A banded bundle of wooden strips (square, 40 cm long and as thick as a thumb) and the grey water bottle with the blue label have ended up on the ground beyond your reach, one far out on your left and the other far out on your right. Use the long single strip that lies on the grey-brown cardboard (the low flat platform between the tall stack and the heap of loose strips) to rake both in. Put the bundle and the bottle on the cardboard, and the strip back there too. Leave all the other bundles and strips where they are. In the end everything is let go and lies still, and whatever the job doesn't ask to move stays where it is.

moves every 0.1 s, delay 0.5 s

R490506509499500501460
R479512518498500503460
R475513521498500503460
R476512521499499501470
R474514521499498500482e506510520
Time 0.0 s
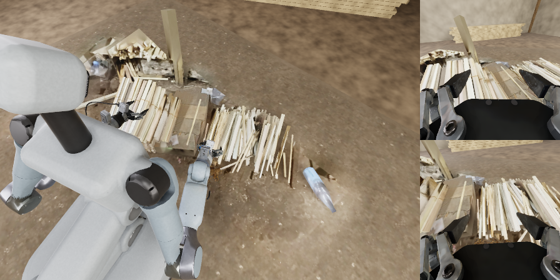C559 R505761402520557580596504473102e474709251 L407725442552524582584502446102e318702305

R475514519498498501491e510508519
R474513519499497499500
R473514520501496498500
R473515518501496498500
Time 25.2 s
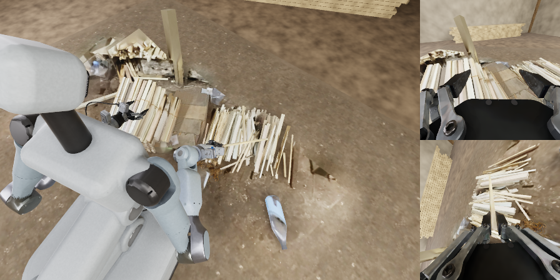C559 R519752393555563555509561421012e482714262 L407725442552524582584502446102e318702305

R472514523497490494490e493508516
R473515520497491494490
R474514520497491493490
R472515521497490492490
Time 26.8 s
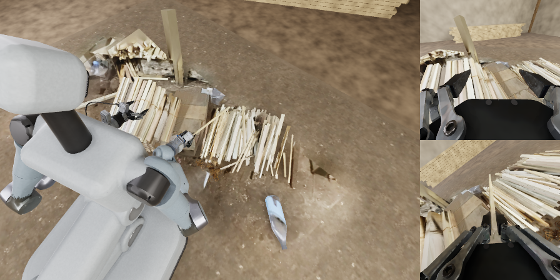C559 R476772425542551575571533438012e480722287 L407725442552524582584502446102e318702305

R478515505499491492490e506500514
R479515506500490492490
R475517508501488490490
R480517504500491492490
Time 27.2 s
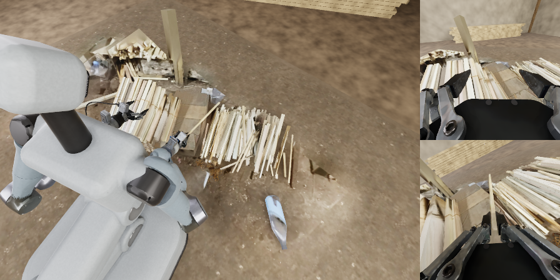C559 R467776429538547580581524447012e480722291 L407725442552524582584502446102e318702305

R483518503500492493490
R484519504501492492490
R484522502501492493490
R488518501500494495490
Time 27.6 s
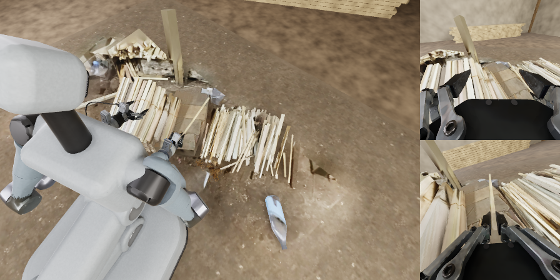C559 R456783432530543585592512462012e481722296 L407725442552524582584502446102e318702305

R496515500500497496490
R498512501e500500511
R499512500e501499510
R500509501
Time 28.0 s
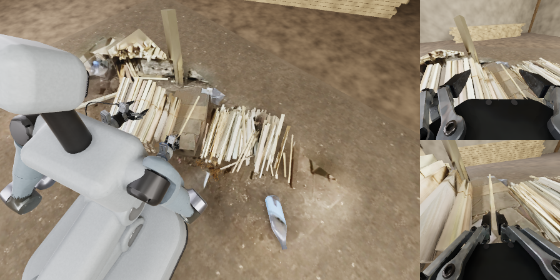C559 R449789433525539589596505471012e480723299 L407725442552524582584502446102e318702305

R500508500
R500508500
R500508500
R500507500
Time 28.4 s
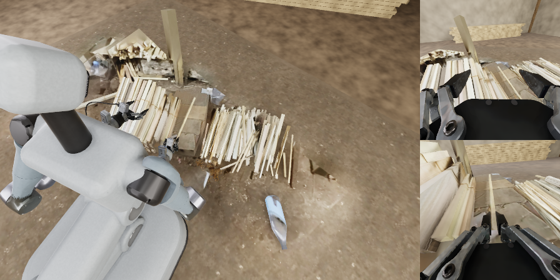C559 R448795433523539589597502474012e478723302 L407725442552524582584502446102e318702305

R500504500e503499506
R500502500e504499505
hold
R502501499
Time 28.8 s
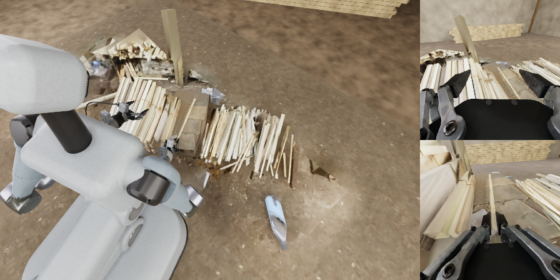C559 R448798433524538589596502474012e478723304 L407725442552524582584502446102e318702305

R502501499
R502501500
hold
hold
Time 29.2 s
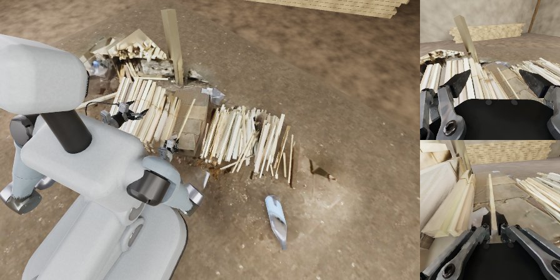C559 R447798434523538589597502474012e478723306 L407725442552524582584502446102e318702305

hold
hold
R501500500500500500516
R501500500500500500516
R500500500500500500514
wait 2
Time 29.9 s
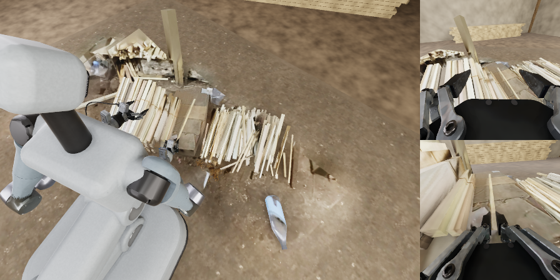C559 R448799434523538589597502474012e478723306 L407725442552524582584502446102e318702305

hold
hold
R500486493501499500500
R500473487501498500500
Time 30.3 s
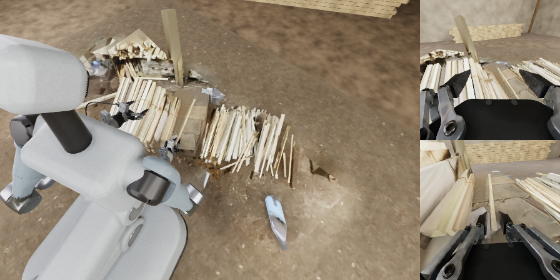C559 R448799433524538589597501474027e479723305 L407725442552524582584502446102e318702305

R500466483502497501500
R497476490502498501500 Le489496508
R508487487500497499500 Le487496509
R520491481498495498500
R528492478498495497500
R525494479498495498513
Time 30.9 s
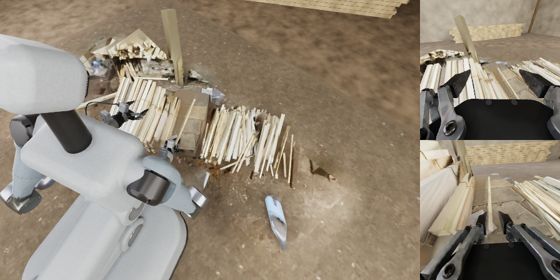C559 R449790429522537590597502476027e485721300 L407725443552524582584502446102e317701305

R523497478497495499513
R526501477497496499510 Le492497506
R525501478497496499518 Le492497506
R526501477497496499516
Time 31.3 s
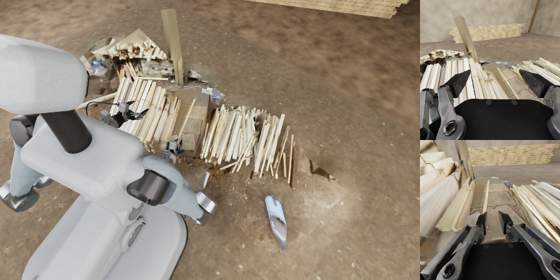C559 R456787423519538591598499480027e494717294 L407725442552524582584502446102e315701307

R527501477497496499511e520481477
R526502477497496499518e518481478
R527503477497497499516
R528503478497497499511
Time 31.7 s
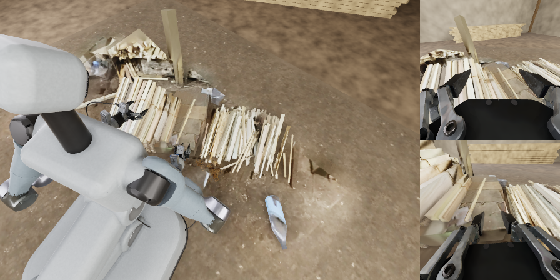C559 R467787413513542590599496487048e507709285 L407725442552524582584502446102e314700308

R527502478497497499518
R528503477497497499516
R526503477496498499511
R527504477496498499518 L500501499498499499460
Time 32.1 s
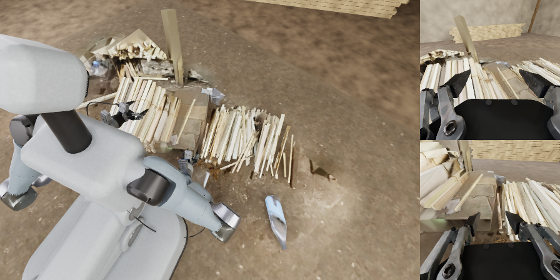C559 R478788404509546589600494493069e515701278 L407725442552524582584502446102e314700308

R526503478496497499516 L501502499497499498460
R528504478496498498512 L502501499497499497460
R528504479496498498500e508481487 L503504498494499496470
R527504478496498499500e507481487 L504505497492498494482e502502501
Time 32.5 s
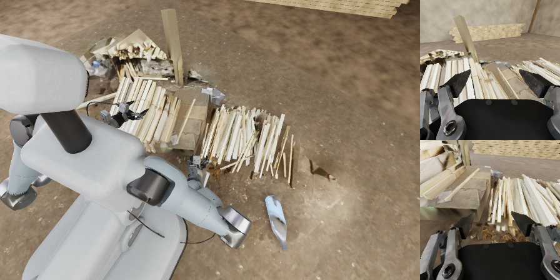C559 R488790396507549587600493496085e522693273 L407725442552524582584502446102e314700308

R530505477496499499500 L504503497493498494491e501501501
R530505478496498498500 L506505495492498494500
R529505478496498498500 L508507494490498493500
R530505478496499498500 L509506494489498493500
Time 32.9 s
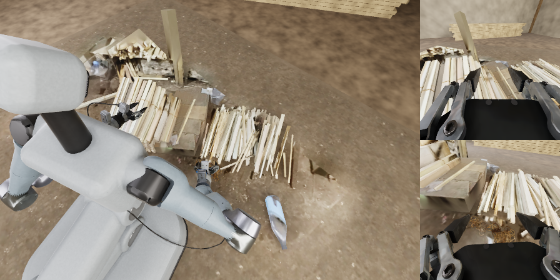C559 R498791387505554584600491500101e527685270 L408727441552527581585495448052e315700307

R529505477495499498500 L510507495489499494500e503506507
R529504477495499499500 L512508496489500494500e499506512
R529503478496499499500 L513510495489500494500
R529504477496498498500 L517515496488501496500
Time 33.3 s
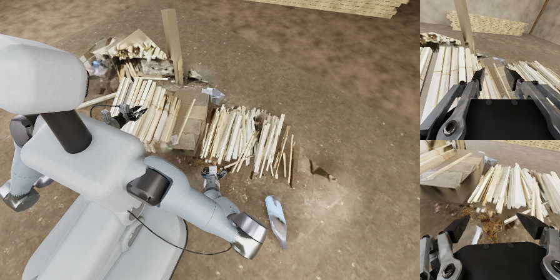C559 R510793378504558581599489503101e530677266 L410730439552533579585481452044e316702307

R529504476495498498500 L521520497487501498500e503513525
R530503476495499498500 L521520500488501499500e498512532
R529503476496500499500 L524523500491503502500
R528503475496500499500 L526525501492503504500
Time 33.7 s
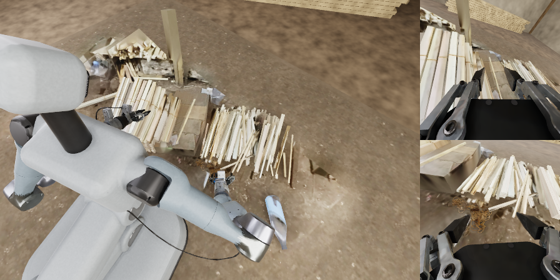C559 R522795369504563577599488505101e533669264 L415735436555542572583464458044e318705311

R528503475495499498500 L527525501492503504500e510515534
R528502475495499498500 L526525502495503506500e505511538
R529502475496499499500 L524529503498503509500
R528502475496499499500 L525529500498503509500
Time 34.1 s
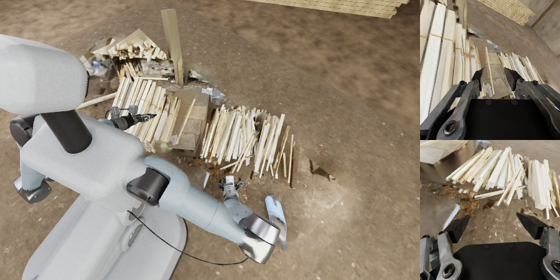C559 R533796360504568573599486507101e535663263 L423744435556554563583459462044e321710321

R529502474495500498500 L523530500500502510500e512509531
R528501474495500499500 L522531500502501511500e508506534
R527501474496500499500 L521532498503502512500
R529500474496500498500 L519531496506501511500
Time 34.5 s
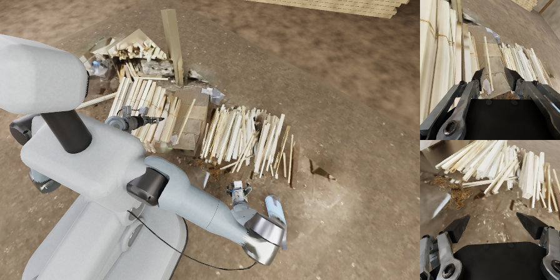C559 R543797351505571570599485509101e536659263 L432753436552562559585464462044e325715331

R528500472495499499500 L516532495508499509500e511504515
R528499473495499499500 L515534492508499508500e509503516
R529499473495500498500e499494495 L511531492510500507500
R527499473496500498500e499495495 L509529489511499504500
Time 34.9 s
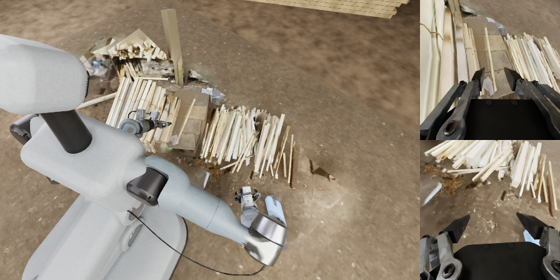C559 R554797342506575566598484510101e537655262 L439765436543568560589478460044e331718341

R527499473496500498500 L506530486511498503500
R529498473495500498500 L503529485511498502500
R528498473495501499500 L501527485511497500500
R528498473495501499500 L499526486510496499500
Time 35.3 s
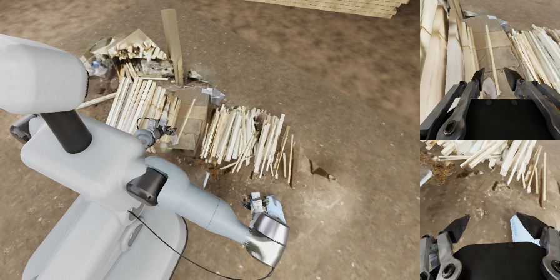C559 R564797332506579561598483511101e537652262 L445776435535562570592493460044e336720345

R527500472495500498500 L498522487508496498500e510503501
R527500472495501498500 L497517489506496498500e509502506
R524501474495501499500 L500512493506497498500
R515502483497500500500 L501508496504498499500
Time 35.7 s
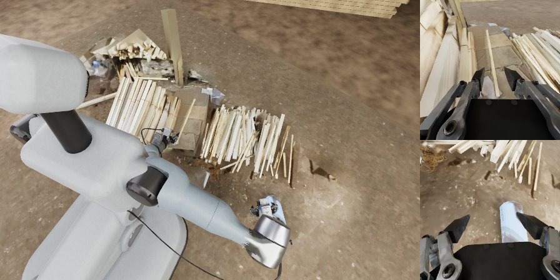C559 R575797322508582556598482512101e537651261 L447784431531548582593500464044e340722343

R513503487497501499500 L500506497
R512504489 L500502500501499500500e501500510
R511504489497501500500 L501501499e501500513
R510503490 L501501500502500500500
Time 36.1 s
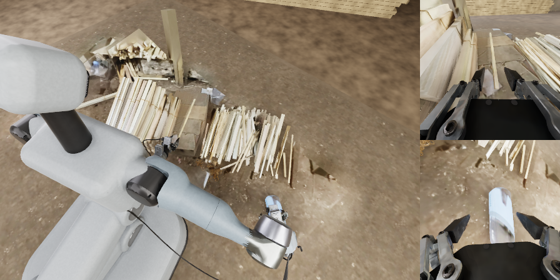C559 R585797310510586551597481512101e537651261 L446790427528537589595500470044e344723342

R509501493 L500501500
R507502494499501500500 L501502500
R506502496
R506502496499501500500 L501500500e500500511
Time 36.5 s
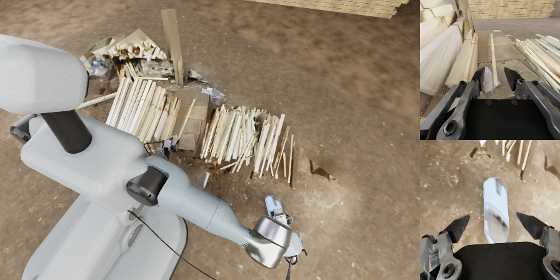C559 R589799306511587548598481512101e537653261 L446791426527536589596500471044e345723343

R506501495 L500501500501499499500e500500513
R505501495498500500500
R503500498 L500502499
hold
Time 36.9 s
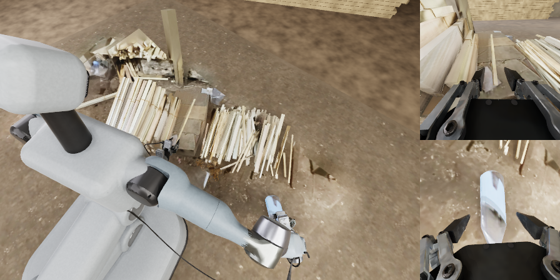C559 R592799304511588546598481511101e537654261 L446792426527535590596500471044e346723345

hold
hold
hold
hold
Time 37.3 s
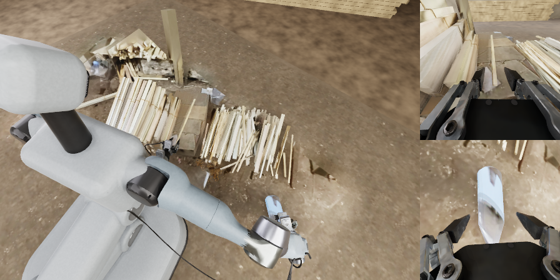C559 R594800302512589545598481511101e536655261 L446792426527534590596500472044e346723347

hold
hold
L502508504500499500493
L504515509500499500493
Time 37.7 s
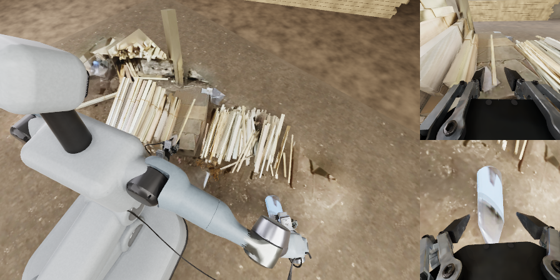C559 R594800302512589544598482511101e536655261 L446792426527534590596499472044e347723347

L505517510500499500495
L502516510
L502513507e510501512
L501510506e508500514
L503505504
L501504502
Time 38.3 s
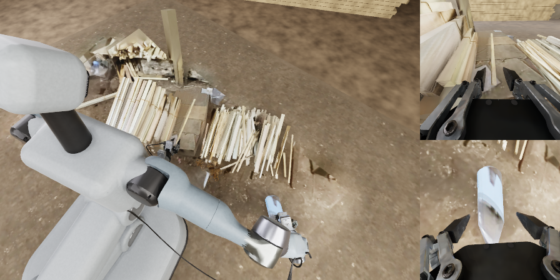C559 R594800302512589544598482511101e536655261 L447796428525533591596499473037e350724349

L502502500500500500463
L502501500500500500463
L501501500500500500474
L500501500500500500490
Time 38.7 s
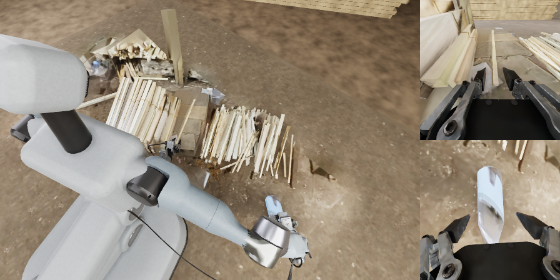C559 R594800302512589544598482511101e536655261 L447800431525533591596499474037e353724352

L500501500500500500490
L500501500500500500490
L498478502501502502490
L496454504501503504490
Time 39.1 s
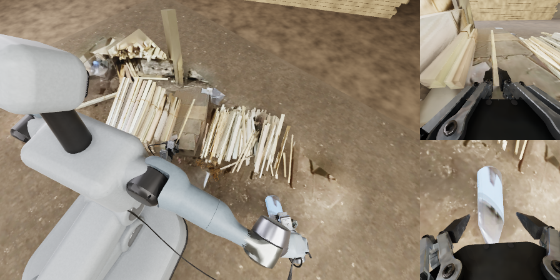C559 R594800302512589544598482511101e536655261 L448800431525533591597499474012e352724352

L490440512503500503490
L488439517504497501490e475492512
L480444521504494502490
L478445521504492502490
L477446521503490501490
L474447521502490500490
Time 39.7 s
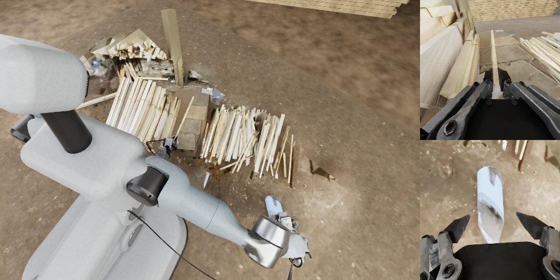C559 R594800302512589544598482511101e536655261 L444788434524533591596506472012e346722355

L485466513501494499490e496501489
L497485505e500502487
L500500497
hold
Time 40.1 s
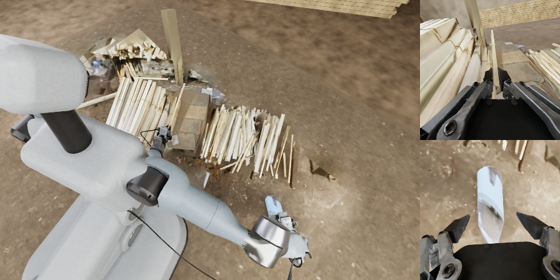C559 R594800302512589544598482511101e536655261 L433766443510530595598513486012e339720357

hold
L501498499
hold
hold
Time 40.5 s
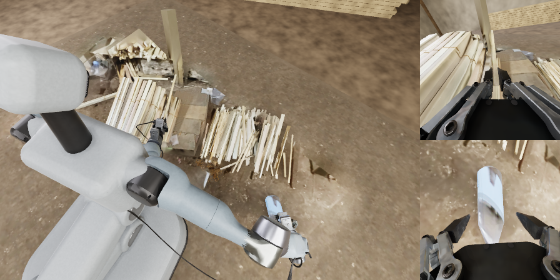C559 R594800302512589544598482511101e536655261 L430760446507529595599512489012e338720356

hold
L488482510501496500490
L475464520501492501490
L467455528501491499490
L467456530500492497490e495500488
L465462531499494496490e494500483
L463469529498494495490
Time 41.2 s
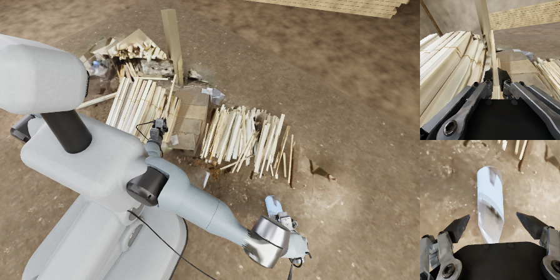C559 R594800302512589544598482511101e536655261 L429758446505529595599513491012e337720355

L466474527499496495490
L473477525499499495490
L476481522499500496490e487495497
L476480522500501496490e485494497
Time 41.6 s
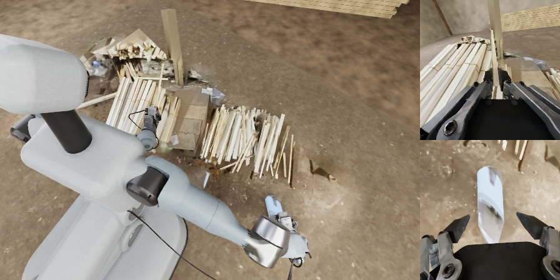C559 R594800302512589544598482511101e536655261 L416742458496530595599510501012e334719355

L475483522500502495490
L474482523501502496490
L474482523501503497490
L475482523501505498490
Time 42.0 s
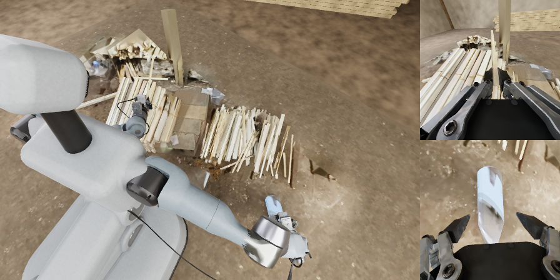C559 R594800302512589544598482511101e536655261 L405733468496532595600504503012e328716354

L474482523501505498490
L474482522501505499490
L473482522502506499490e474479501
L473482521502506500490e475479500
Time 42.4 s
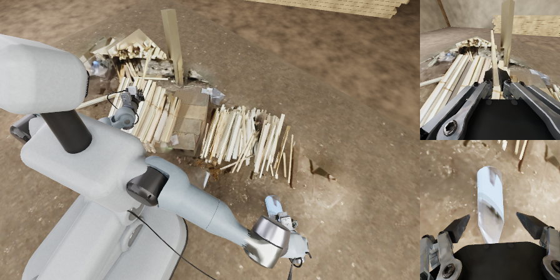C559 R594800302512589544598482511101e536655261 L396727477502533594600498499012e320712355

L471485521501506501490
L470485521501507503490
L469485521502506503490
L469486520502507504490
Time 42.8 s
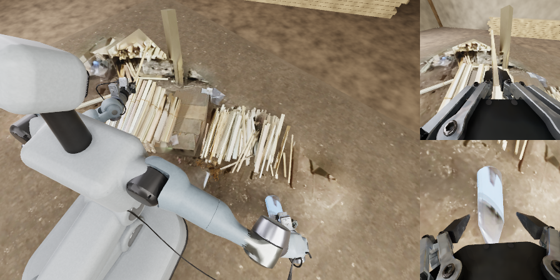C559 R594800302512589544598482511101e536655261 L388720486512531594599495489012e308703358

L468487520501508506490
L467486520501507506490
L466487519502508507490
L464489517503509508490
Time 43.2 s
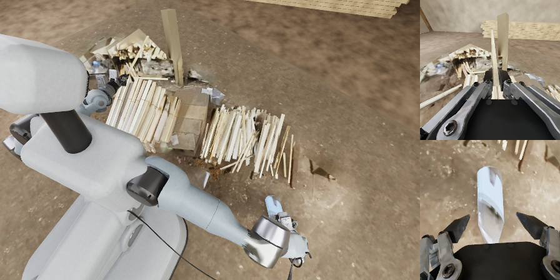C559 R594800302512589544598482511101e536655261 L378713493522529593598497478012e298692359

L462490517503508509490
L461492513502508510490
L460492510503509510490
L464494508503507508490e494488495
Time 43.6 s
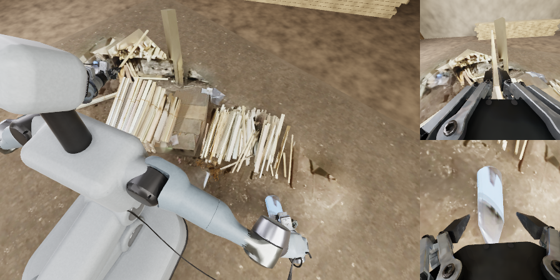C559 R594800302512589544598482511101e536655261 L366706501534529590593506463012e288678360

L462498504502506510490
L461497501503508511490
L465497501503506509490
L464500499501505510490
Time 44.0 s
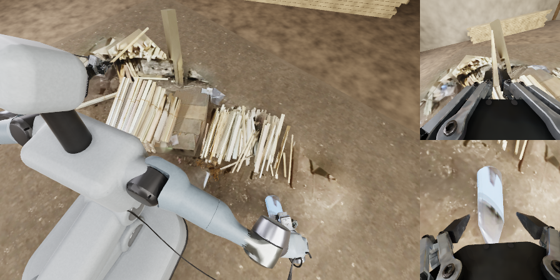C559 R594800302512589544598482511101e536655261 L355702505542530586586519452012e284669359

L463501495501507512490
L464499497501505510490
L464502496500504510490
L464502493500505512490
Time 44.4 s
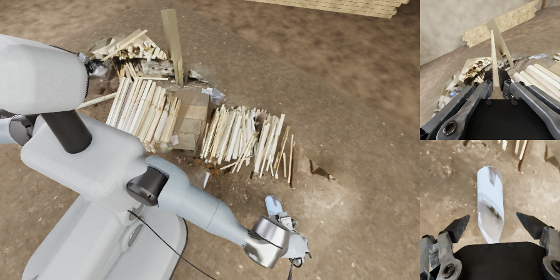C559 R594800302512589544598482511101e536655261 L341701504548533581575533443012e282664356

L462502494500504512490
L463503493499504511490
L462504491499503511490
L462504491499503511490
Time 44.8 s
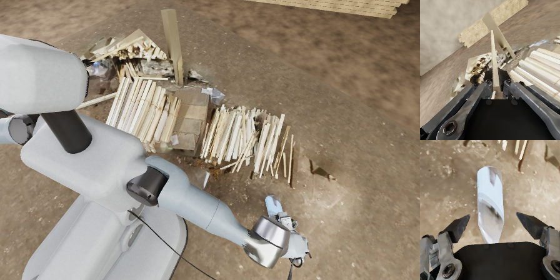C559 R594800302512589544598482511101e536655261 L330702502550539577564543437012e280662355

L463505490498502510490
L462506490498501510490
L463506490499501509490
L463508490498500508490
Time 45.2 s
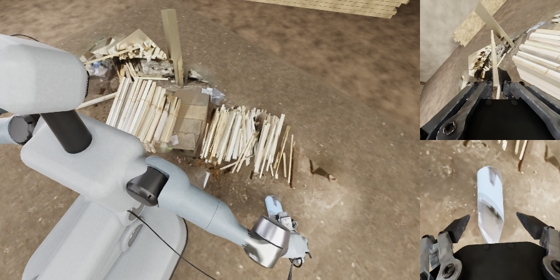C559 R594800302512589544598482511101e536655261 L315704498547549573549554432012e280659353

L462509489498499508490
L465508489498499507490
L465510488498498506490
L464511488498497506490
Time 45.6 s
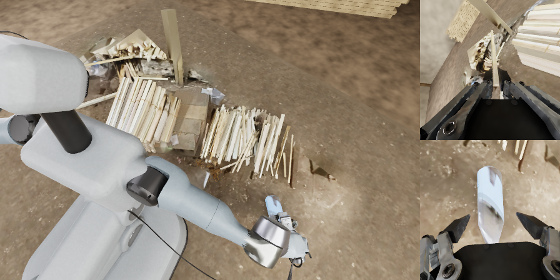C559 R594800302512589544598482511101e536655261 L302706494543556571540558429012e279658351

L465511487498497506490
L466511488498497506490
L466512488499496505490
L466513488499496504490
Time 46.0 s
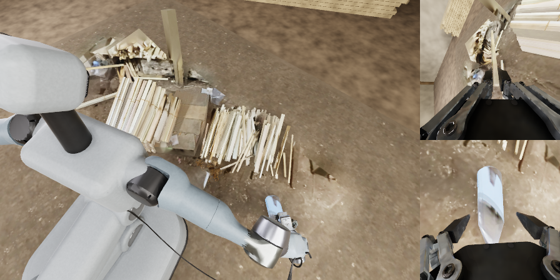C559 R594800302512589544598482511101e536655261 L289709490536563569534560428012e279657349

L465514488498495504490
L465514489498495504490
L466515489498495504490
L466517489498494504490e501505497
